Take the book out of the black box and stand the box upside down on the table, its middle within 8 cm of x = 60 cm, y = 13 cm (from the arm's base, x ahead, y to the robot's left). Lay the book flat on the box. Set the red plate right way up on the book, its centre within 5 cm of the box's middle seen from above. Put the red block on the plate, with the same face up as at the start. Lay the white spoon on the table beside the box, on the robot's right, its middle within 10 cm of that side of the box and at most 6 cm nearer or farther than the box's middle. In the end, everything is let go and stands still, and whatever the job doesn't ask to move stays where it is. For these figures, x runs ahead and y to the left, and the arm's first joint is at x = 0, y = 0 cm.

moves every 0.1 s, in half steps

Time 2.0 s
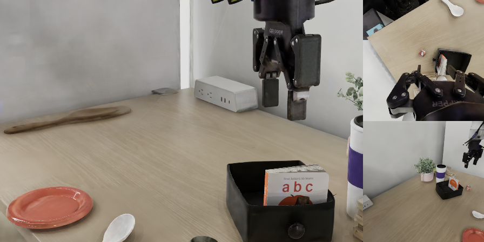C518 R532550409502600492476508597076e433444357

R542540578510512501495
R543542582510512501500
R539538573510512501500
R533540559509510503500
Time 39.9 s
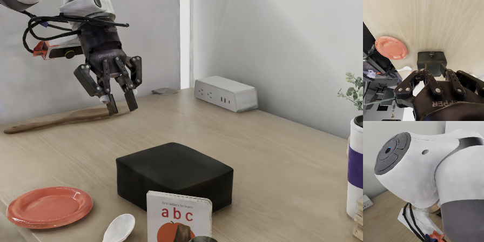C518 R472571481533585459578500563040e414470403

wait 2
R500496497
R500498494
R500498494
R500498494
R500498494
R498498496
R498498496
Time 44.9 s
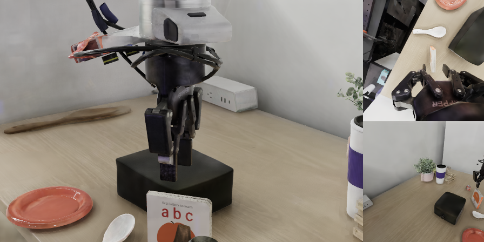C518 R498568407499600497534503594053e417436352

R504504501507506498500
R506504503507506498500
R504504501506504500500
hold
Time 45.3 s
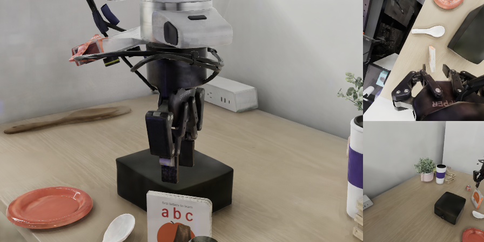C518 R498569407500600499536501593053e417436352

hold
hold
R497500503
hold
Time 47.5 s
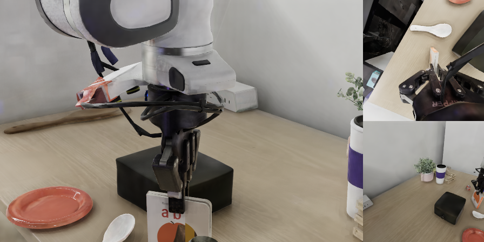C518 R498581408500600500528500596014e423440358

R504500504500500500486
hold
hold
hold
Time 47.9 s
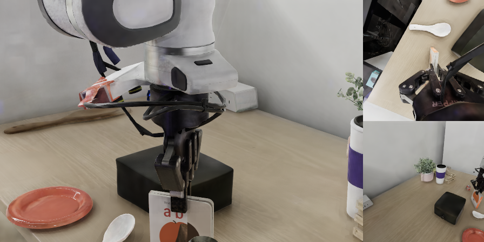C518 R499581408500600500528500596014e423440359

hold
R499460501
R499420501
R496382507
R492354509
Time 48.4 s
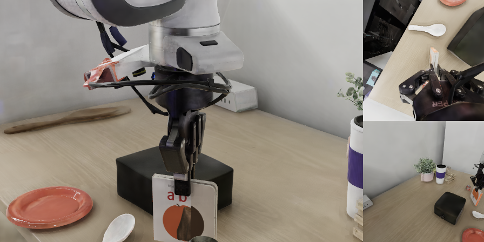C518 R500576410499600501528499596014e422439357

R487384502
R486424492
R484466485494502497490
R485490483493502499490
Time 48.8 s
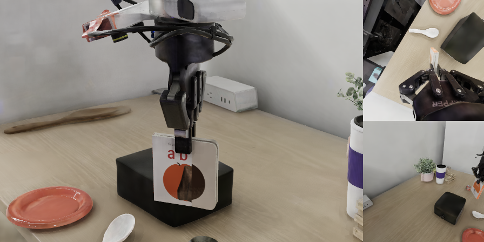C518 R500561412499600503527497596014e416436351

R487498485493502499490
R487498485493504499490
R488496489494504500490
R490494493
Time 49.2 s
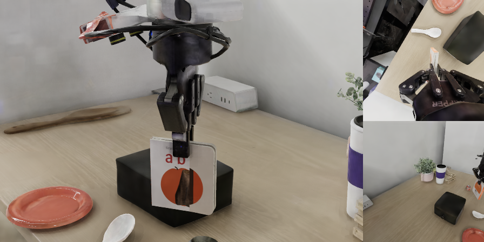C518 R500562410499600500528500596014e416436351

R491492497
R496494499
R499496499
hold
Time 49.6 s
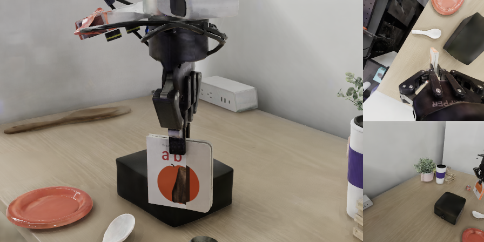C518 R499561410499600500529500596014e415435350

hold
hold
hold
hold
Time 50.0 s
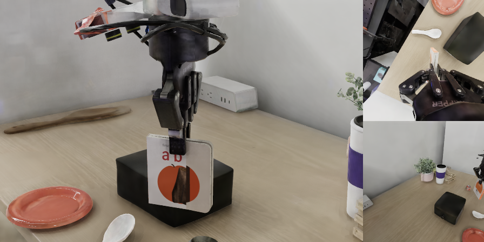C518 R499561410499600500529500596014e415435350

hold
R500494517514490502490
R502486532528480505490
R504480548541472506490
R509474555548470507490
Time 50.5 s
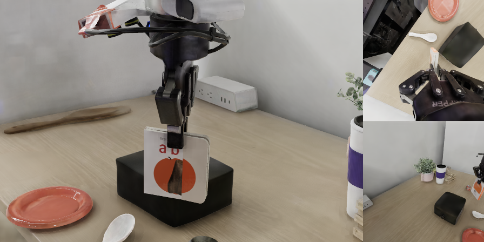C518 R497560414495599511521490597014e415435350

R513478553550468506490
R516482553551468504490
R520492555551468504490
R521500556551468504490
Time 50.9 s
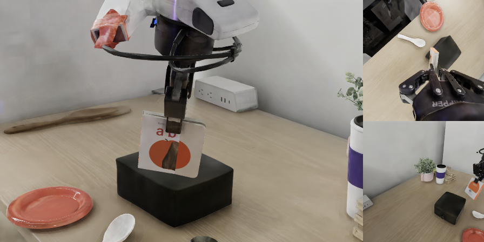C518 R496557422487593534507467594014e415435349

R523512557550468506490
R526520560550468506490
R528526560550468506490
R530530564550468506490
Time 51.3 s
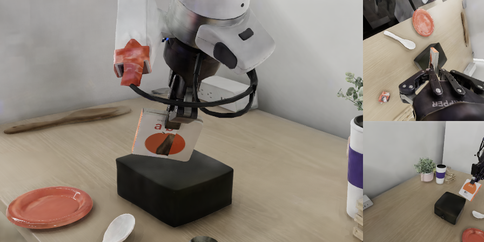C518 R496558429476582552495446584014e421438353

R531532566550470506490
R531534566551470507490
R533536567552470506490
R534538566552470506490
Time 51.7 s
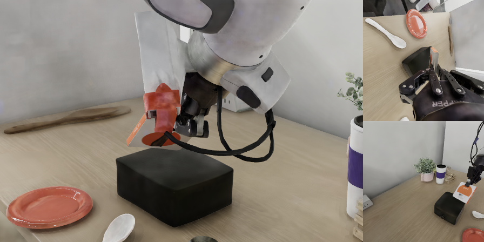C518 R495561437463567564486428568014e432444358

R536542567554472507490
R536546567554472507490
R536550567555472506490
R536552567557474507490
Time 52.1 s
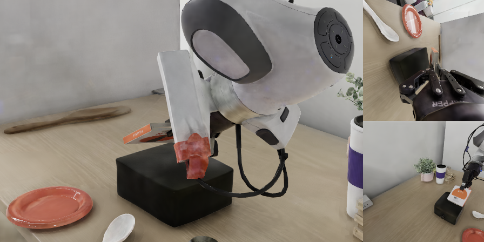C518 R495566444448550570480414547014e445454363

R534558563550480506490
R533564556541484506490
R531560543530492503490
R529552533521498501490
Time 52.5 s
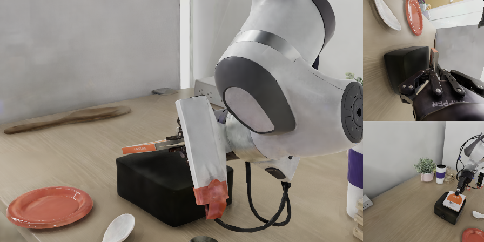C518 R495575450440538570480407532014e456467366

R529530525517504500514
R527512518516506498512
R529508513513506498512
R526506513511506500500
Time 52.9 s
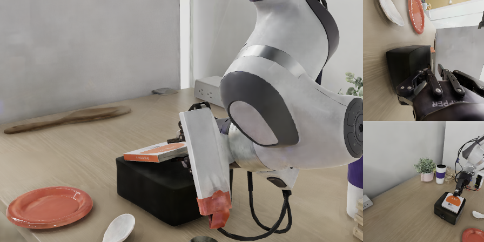C518 R496577451439536570479407530026e458470367

R524506512511506500500
R523506511511506500500
R520506508510506498500
R514506505506504500500
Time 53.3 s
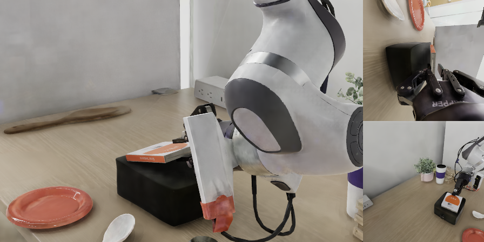C518 R498577452441533573480406526026e459472367

R507502504
hold
R497496503
R509494484
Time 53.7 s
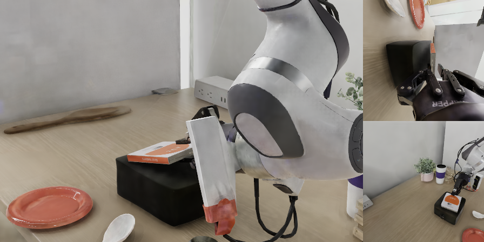C518 R499578453441532574480405525026e460473366

R523494464
R533486451497500497500
R537478441493498496500
R530454445483496489500
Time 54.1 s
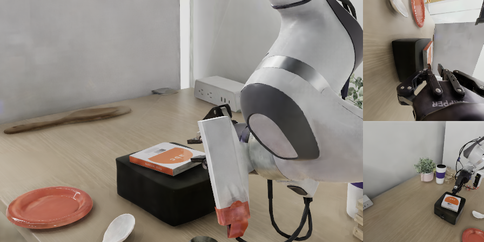C518 R505576448443533575479406525026e461472364

R518430451474496484500
R509404462465496478500
R502388466458498474500
R491418472464500480500
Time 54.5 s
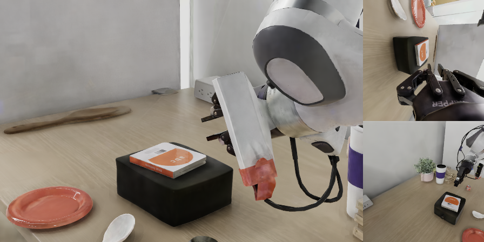C518 R510565444444543571471410532026e457465362

R481454476471502487500
R477490478480502495500
R481514476484502499500
R485522478486502500500
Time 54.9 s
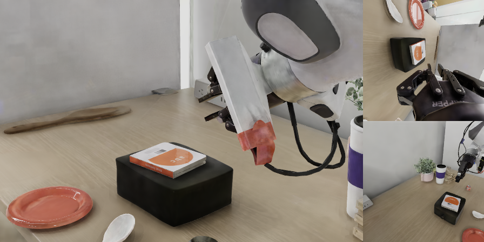C518 R509558444446550568466414538026e451458361

R490518479486502498500
R491508486489502497500
R493498493493502499500
R494490497
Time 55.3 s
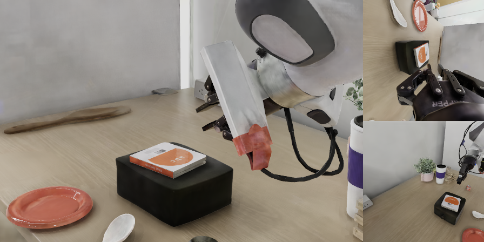C518 R508560442447554566466416542026e450457362

R496492499
R499496499
hold
hold
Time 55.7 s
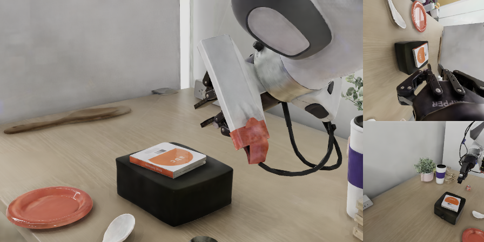C518 R507559441448555566466416543026e448456362

R501504501
R503502503
R503502503
R503502503
R503502503
R503502503
R503502503
R503502503
R503502503
R503502503
R503502503
R503502503
R503500503
R503500503
R503500503
hold
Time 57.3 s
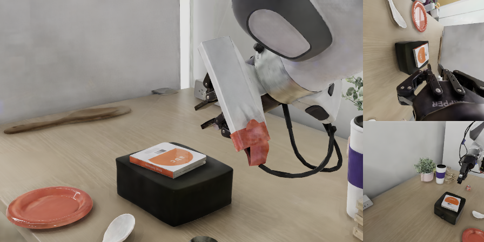C518 R507560441448555565466416543026e449457362

hold
R470502497494500494500
R442506492487502490500
R416508487483502486500
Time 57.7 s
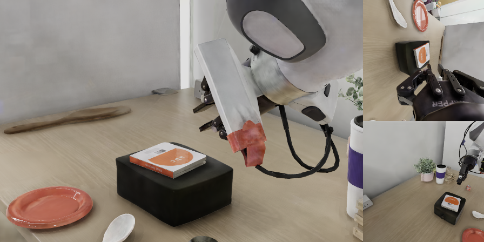C518 R507561442449556565466417544026e448456362

R392504480477502484508
R380498472475502482508
R377494467475504482506
R379496462474506484500
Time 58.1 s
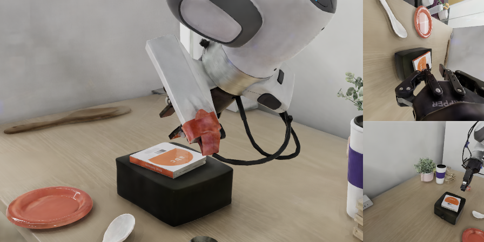C518 R493564443454567558458426552034e436447361

R379498459474506484500
R383500458474506484500
R384508459474506484508
R387516459473508482508
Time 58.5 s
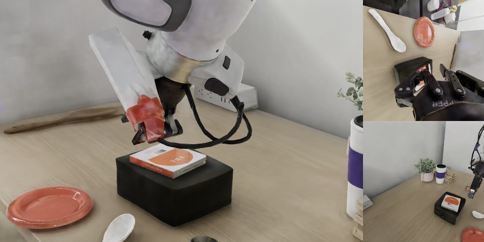C518 R478566441461577551454436561040e425440358

R400518460474506484505
R404528462474506484500
R410538461475506482500
R424536464478506485500
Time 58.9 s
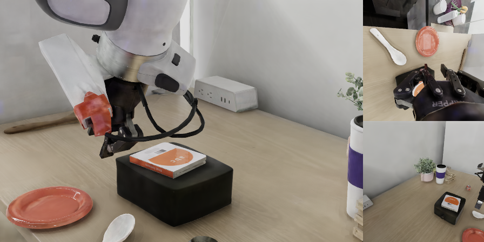C518 R466571439468585543450447568043e417437357

R430548464477506484500
R438554466477506484500
R445556468478506485500
R453554472481504488500
